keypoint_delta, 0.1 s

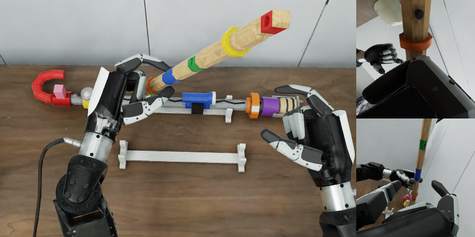R 150 564 299, -94 -25 23, 31 -40 86, 56, tips -10 118 183, -8 192 178, -16 124 109, -30 128 112, -51 130 118. L -15 595 379, 99 -11 12, -15 -44 88, 21, tips 45 140 167, 43 179 163, 39 129 100, 54 130 101, 76 130 103. Camera 844, 0 89 46, 100 0 0

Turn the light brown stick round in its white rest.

R478480533503500485490503480t500500500i500500500 L510503507500488472494468509t500500500i500500500
